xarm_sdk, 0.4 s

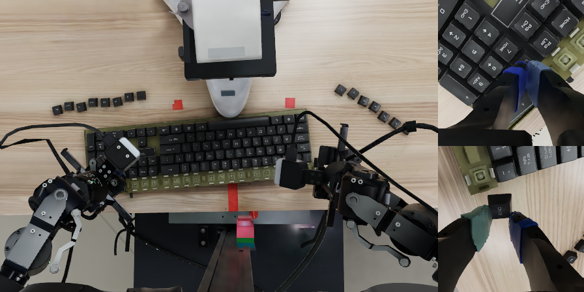R 167 -160 63, 23 6 -97, 97 -13 22, 15. L 154 211 40, 20 -19 -96, -72 -69 -2, 0. Camera 147 -7 853, 7 4 -100, -1 -100 -4
right.set_servo_cartesian([167.1, -159.7, 63.2, 167.1, -5.2, 83.8])
right.set_gripper_position(127)
left.set_servo_cartesian([153.8, 210.9, 39.7, -179.0, -16.1, -46.3])
left.set_gripper_position(0)

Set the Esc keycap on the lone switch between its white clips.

right.set_servo_cartesian([163.9, -140.3, 63.9, 166.5, -5.4, 84.3])
right.set_gripper_position(93)
left.set_servo_cartesian([149.5, 211.5, 36.9, -179.5, -15.7, -45.9])
